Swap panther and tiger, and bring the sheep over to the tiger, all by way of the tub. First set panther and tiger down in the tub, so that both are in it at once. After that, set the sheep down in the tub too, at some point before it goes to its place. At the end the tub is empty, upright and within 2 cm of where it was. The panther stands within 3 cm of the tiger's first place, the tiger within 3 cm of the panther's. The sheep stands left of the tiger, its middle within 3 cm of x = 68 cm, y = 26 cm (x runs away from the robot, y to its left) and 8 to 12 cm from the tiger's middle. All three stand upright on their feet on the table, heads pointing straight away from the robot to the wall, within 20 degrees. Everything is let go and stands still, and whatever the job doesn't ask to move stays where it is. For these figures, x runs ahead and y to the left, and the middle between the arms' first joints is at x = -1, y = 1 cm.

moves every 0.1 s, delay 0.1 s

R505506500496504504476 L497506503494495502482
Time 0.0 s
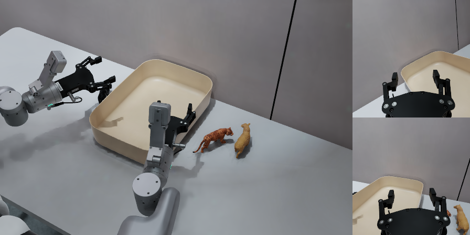C544 R499686455519493598598494480072e466698313 L453686490583494555555523420071e333696409

R510512501491508508476 L494511506488491503482
R510510501490509510484 L495509504486489503488
R510507501490509510500 L495509505485489503500
R509506501491509510500 L496506503485489502500
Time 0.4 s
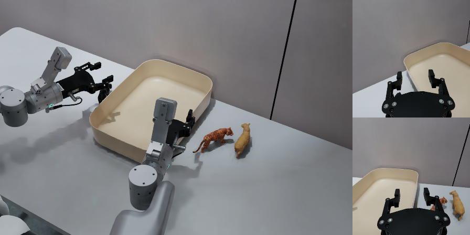C544 R503692455530510595595501470049e464700316 L451691492575509565564514425054e335697406

R508504501491509509500 L496506504486489502500
R508505501490509509500 L497505503486489502500
R508504502491509510500 L497505504486489503500
R508504502491509510500 L498502504486489502500
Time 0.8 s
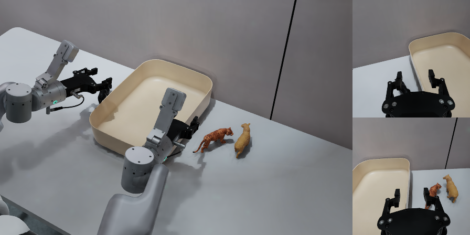C544 R506695454539526588591507458049e460701323 L449695494564525573574504433054e343699403

R508505502490509510500 L498503505486489502500
R508505502490509510500 L498503505486489502500
R508505502491510510500e498495531 L498504504485489502500e533494503
R508506502491510510500e500493531 L499504504485489502500e533491506
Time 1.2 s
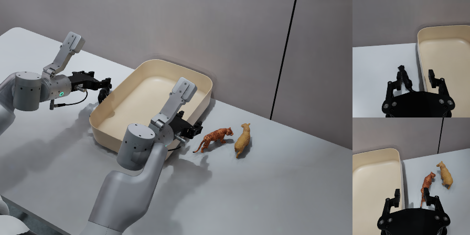C544 R510699454545547576581513443049e454700337 L446699496548546574585494448054e358699400

R508507502490508508500 L498503506486489503500
R507507503490508510500 L499504505486489503500
R508508502490509510500 L499505504486489502500
R507507503491509510500e496484535 L499506504486489502500e519484520
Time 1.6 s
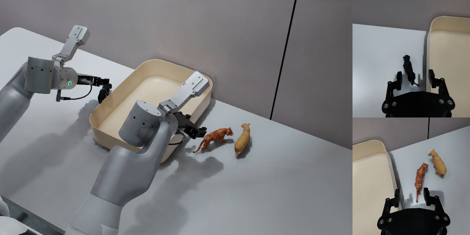C544 R513702454547562563572513432049e452697349 L444702497535561571592491463054e371695400

R507507502491508509500e508486526 L497504506488491503500
R507504501493506506500 L498501507492494503500
R506503502496504504500 L499501505494495502500
R504505502496503504500 L499502504495495501500
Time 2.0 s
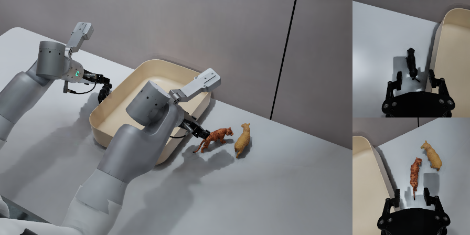C544 R516705455545575548562512422049e452691362 L443705499523575562597489477054e378689407

R505506501495504504500 L498503504494495501500
R505505501496504504500 L497504504494495501500
R504505501497503504500 L498502504495496501500
R502503501498502502500 L499501502497498501500
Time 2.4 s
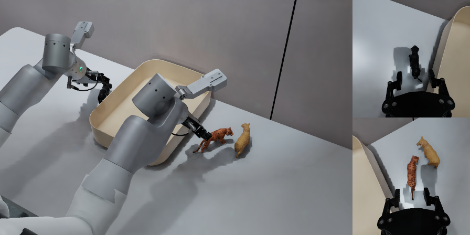C544 R518708455543580541557511419049e454689365 L442707500517581557598490485054e380686410

Re506499501
Re505500499
hold
hold
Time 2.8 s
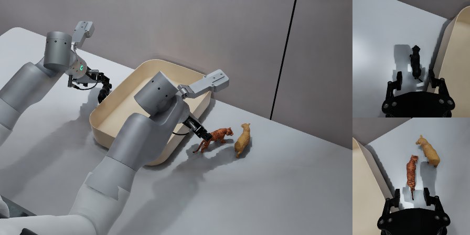C544 R518708455543581540556511418049e456688366 L442708500516581556598490486054e381685412

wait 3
R506509505 L503510507
R512518510 L506519513
R515524510 L503523517
R512521509e528496493 L502520515e485496520
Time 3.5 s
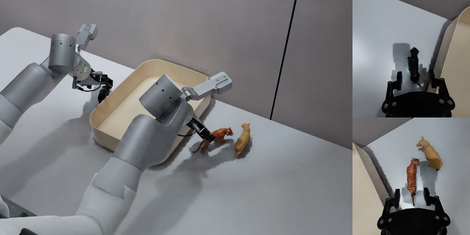C544 R520712457543581540556511418049e459687366 L444711502517582555598489486054e380685413

R509518507e527496493 L501517513e485496519
R510514504 L499513513
R504509505 L499508508
R504507504 L500506506
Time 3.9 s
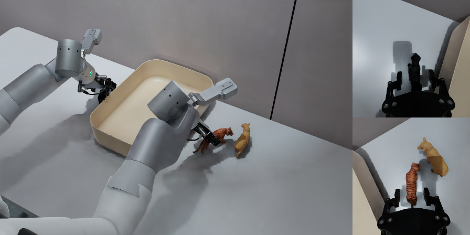C544 R524720461543581539556511418049e468686363 L445719507517582555598489486054e376683420

R504506504e512496498 L500507506
R504507502e513496497 L499507506e492497510
R505506501 L499506506e491497511
R502506503 L497505507
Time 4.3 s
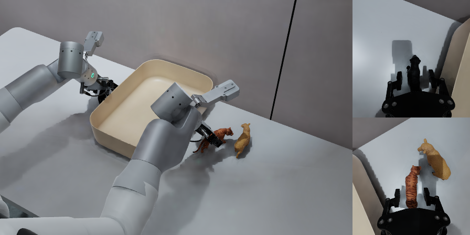C544 R526722462543581539556510418049e472685363 L446722509517582555598489487054e375682422

R503506503 L499505506
R503505502 L500505504
R502503501 L499502503
Re506498498 L499500502e495499504
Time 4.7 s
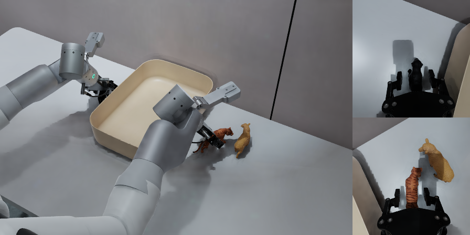C544 R527724463543581539556510418049e473684363 L446723510516582555599489486054e375681424

Re505498498 L499500502
L497500503
L498500501
hold
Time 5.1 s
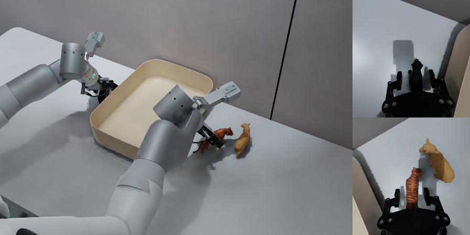C544 R527724463543581539556510418049e474684363 L446723511516582555599490486054e374680425

hold
hold
hold
hold
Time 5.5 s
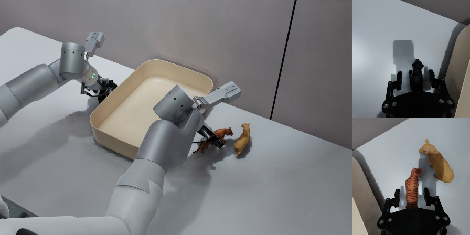C544 R527724463543581539556510418049e474684363 L445723511516582555599490486054e374680425

hold
R499500500500500500461 L500500500500500500461
R500500500500500500461 L500500500500500500460
R500500500500500500473 L500500500500500500472
R499500500500500500486 L500500500500500500488
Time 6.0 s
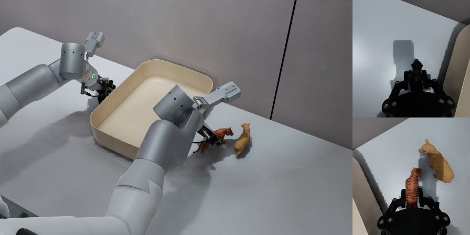C544 R527724463543581539556510418025e474684363 L445723511516582555599490486027e374680425

R499500500500500500486 L500500500500500500488
R500500500500500500486 L500500500500500500488
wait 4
R500484500 L500486500
R500467500 L500472500
R498448504502499500490 L503455501501501499490
R496441504502497500490 L506446499501502498490
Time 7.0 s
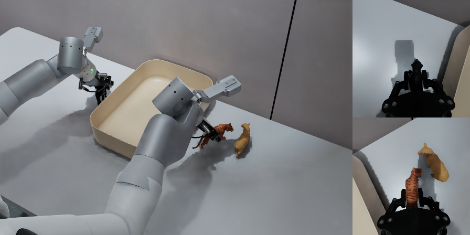C544 R527717462543582538556509418025e473682365 L444717511515582555599491486027e375679425

R484448508502493500490e503490510 L514449493501506498490
R473458511502490500490e483494516 L521455486501510498490e521492493
R469476511500489498490 L525471480500511499490e521496488
R463490513501490501490 L528485477499510498490
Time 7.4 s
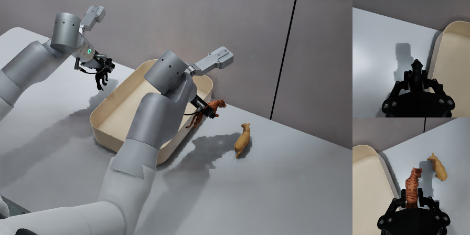C544 R519698465539581544565509425025e470680370 L449699507521581554597491477027e380676425

R466498510500490501490 L529493476499511499490
R479499506501494501490 L518495485500507499490
R479500506500494500490 L518500485500507499490
R470503509500491500490 L521505481500508500490
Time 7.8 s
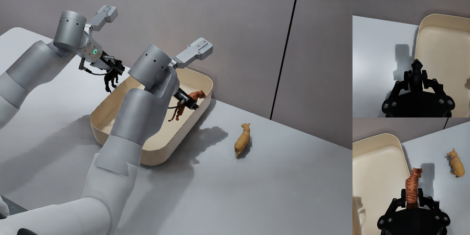C544 R507697469532581548573511433025e463681372 L458696500528581551593490465027e384676422

R464504510500489500490 L525508477500510500490e494500506
R480503505499493499490 L516506484500507500490e490498511
R485512504499494499490 L507514493501506501490
R481522505500493499490 L510523492501507501490
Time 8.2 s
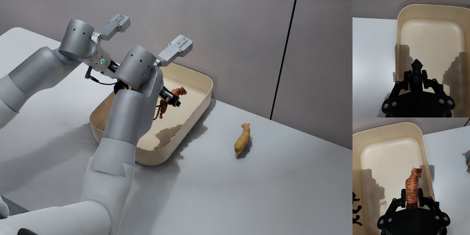C544 R495698473526581552581511443025e463682370 L466699493534581547589489455027e382676423

R480525504499493500490 L511526489500507501490
R489530501499495500490e523503484 L505531493499505501490e483500512
R497531500500497499490e529501483 L501530499e481498516
R504531497498497497490 L495527504502501502490
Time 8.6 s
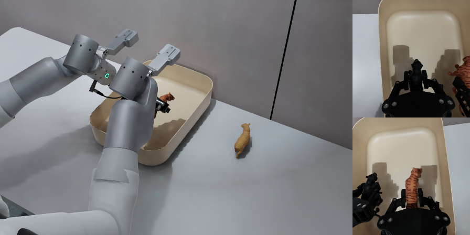C544 R488706475520581555585513450025e467684367 L470708488539581543584487448027e378677425

R499524499499497499490 L498519502501502501490
R500515499 L500514499
R502513498e517495494 L498513501e493496508
R502512499e519493494 L499511500e493495509
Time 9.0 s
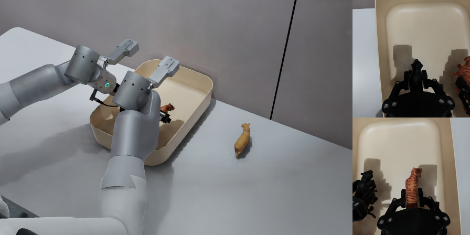C544 R488716475520581555587511452025e473684363 L469716490538581543584489446027e374677428

R505511499 L498508503
R501508500 L500506502
R501507500 L501506501
R502508499e509496498 L500506501
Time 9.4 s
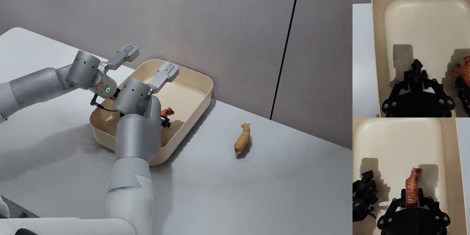C544 R488720475520581555587511452025e478683361 L469720489538582543584489446027e372676430

R502509499e510495497 L500507500
R504506500 L500507500e496496505
R502502500 L499505500e496496505
R502501500 L498500502
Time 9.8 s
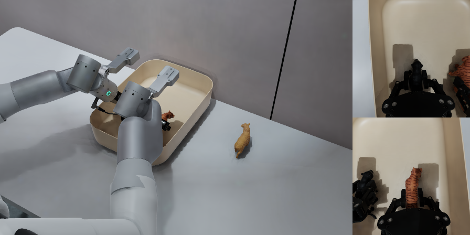C544 R488723474520581555587511452025e480682360 L470723489539582543584489446027e371676430

R502500500
hold
hold
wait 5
R501500500500500500524 L500500500500500500521
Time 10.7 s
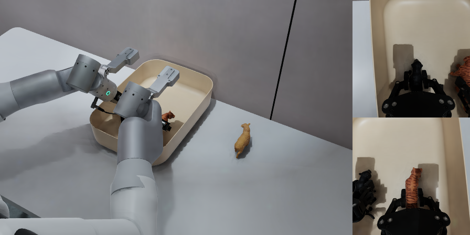C544 R489724474520581555587511452025e480682360 L469723489538582543584489446027e371675431

R501500500500500500524 L500500500500500500521
R500500500500500500519 L500500500500500500517
R500500500500500500505
hold
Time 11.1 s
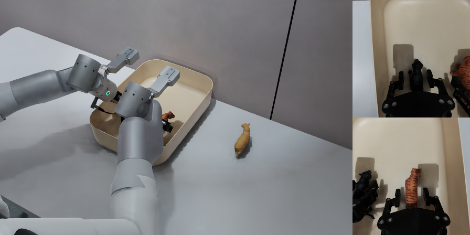C544 R489723474520581555587511452047e480682360 L469723489538582543584489446047e371675431

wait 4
R500486496
R500471493
R499474496
R505476494 L499493499
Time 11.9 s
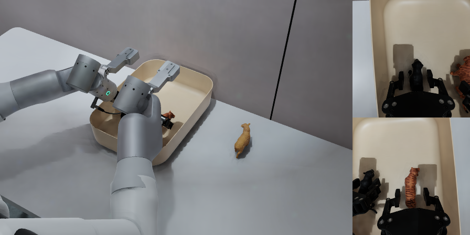C544 R489717473521581554587510452048e481681360 L469723489538582543584489446047e371675431

R510472490499500500500e515490498 L498486499
R513469489e521486498 L498482499
R523476489499500498500 L499481497e497495506
R528485487498499498500 L500480494e498494506
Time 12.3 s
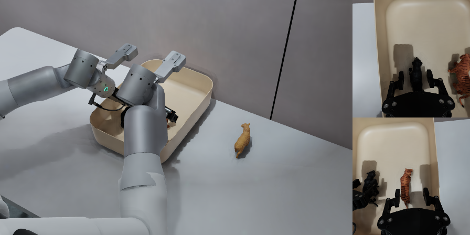C544 R493707469520582553587510452048e486678359 L468718488538582543584490446047e370675432

R533489486 L501479494
R534493487498500499500e528480487 L506484490500499500500
R534498487497500499500e530476486 L510488485499499500500
R538500486497501497500 L515490481498499500500
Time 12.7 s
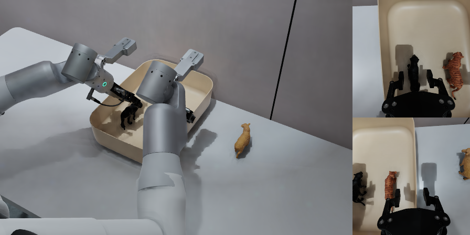C544 R505704463521584551588507452048e494673355 L468712485536582543585491447047e371674433

R522501491 L511493488e506492503
R522501491498500500500e516484490 L512493485499499500500e507490504
R528502489498499500500e520478488 L511493484499498501500
R540501485497501497500 L517493478498499501500
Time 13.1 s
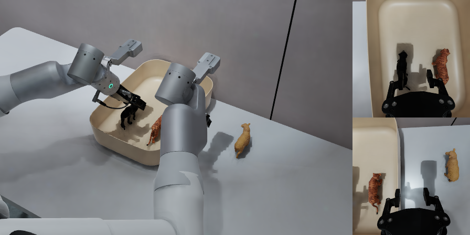C544 R516704459521585549588505453048e501667351 L472710479535584542586490450047e374672432

R524502491 L514495484
R521502492 L512494485499499500500e507488505
R525503490498499500500e513482491 L511495484e507485507
R529503488e514478491 L511493487501499501500
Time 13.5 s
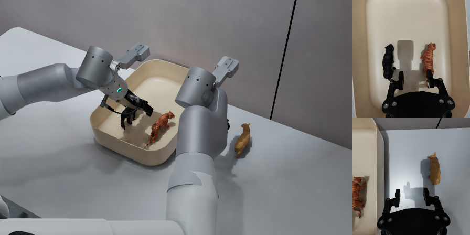C544 R527705455522585547588503453048e505662347 L477709472533585540587489452047e379670431

R524501491 L509494489
R514502494499500499500 L508496490499500500500
R511502495 L506497493e502485509
R510501496e506486498 L505497494e501482511
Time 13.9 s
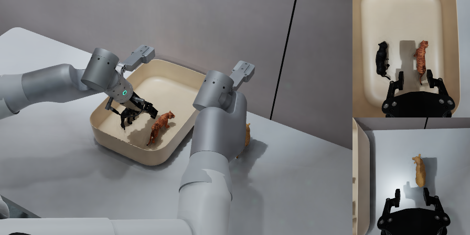C544 R535706452523586546588501452048e508657344 L480707468532586541587490452047e382667431

R510501495499500500500e507484497 L503494500
R510500496 L504496498500499500500
R507501497 L504498496
R507501497 L505497495e502484508
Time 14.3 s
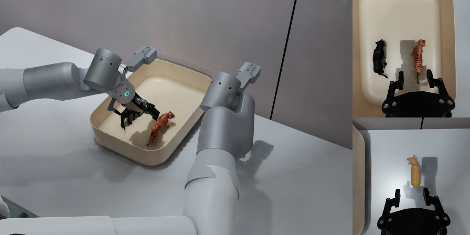C544 R539706451523586545588501453048e511653343 L481707466532586540588490453047e382662434

R507502497499500499500e504489499 L504497495e500481510
R506501497e504487499 L502495502
R505500497 L501497501
R502500499 L502499499e501495502
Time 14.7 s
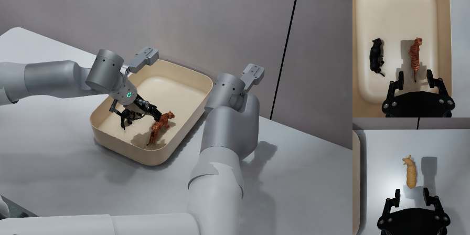C544 R541707450524586544588500453048e512650343 L482706465531586540588489453047e383658436

L501499499e501495502
L501498501
L501498501
hold
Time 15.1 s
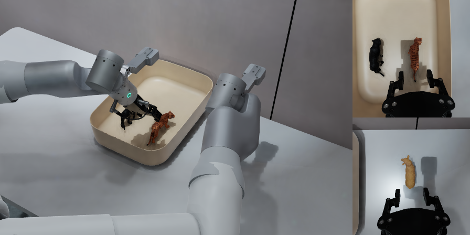C544 R542707450524586544588500453048e512650343 L483706464532586540588489453047e383657437

hold
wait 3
R502511506500501501506 L504511504
R504521511500501501506 L507521508
R505526512 L506527510
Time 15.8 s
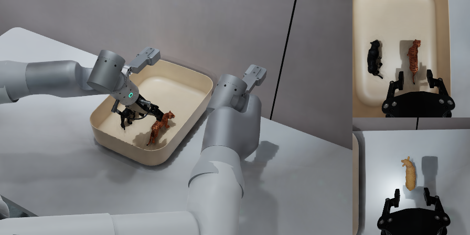C544 R542709451524586545588501452051e511650344 L484708466533586540588488453047e384657436

R506524510 L506525507500501501500e508494497
R505521508 L505521506e507492498
R504517506499501500500 L503513509
R503511504 L502509505
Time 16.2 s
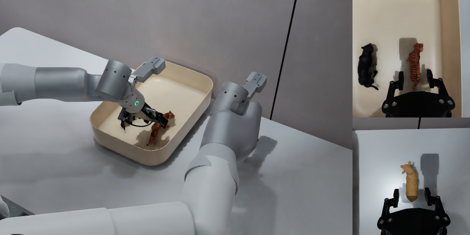C544 R544718455523587544588501452053e509652350 L487717469532586539587489453047e386656435

R503508504e498495507 L502508503
R503507504e499495507 L503509502
R503506503 L502509502
R502506504 L501509501e504496499
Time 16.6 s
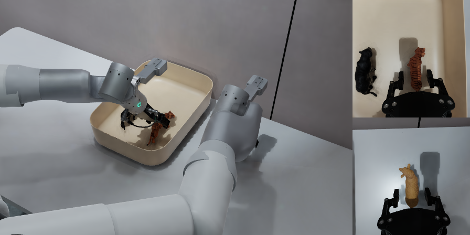C544 R545721457524587544587501451053e507651353 L488720471533586540587489453047e388655434

R502506504 L501509502e504495499
R502507503 L501506505
R502505502 L501504503
R501503501 L501502500
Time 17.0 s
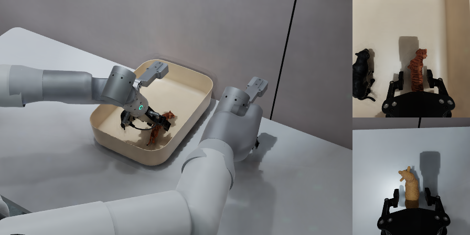C544 R546724458524587544587501451053e506651355 L488723472532586540587489453047e389654433

R500501501
hold
hold
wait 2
R500500500500500499461 L500501500500500501463
